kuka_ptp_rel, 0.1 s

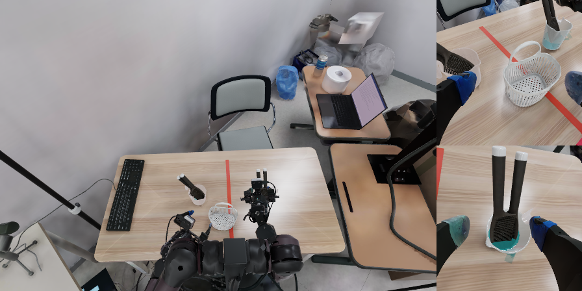R joints -1 3 -15 112 -15 -16 -50, 346 -153 188, 79 -19 -58, -6 -97 24, 64. L joints 42 -32 -8 118 -21 -28 -3, 211 120 197, 75 -58 -31, -60 -80 5, 94. Camera -154 30 1267, 57 1 -82, -3 -100 -3

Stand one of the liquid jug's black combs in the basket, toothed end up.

R: PTP_REL {A1 3.76, A2 -0.42, A3 -2.54, A4 -5.05, A5 -1.20, A6 -5.08, A7 -1.85}
R: GRIP(42.2)
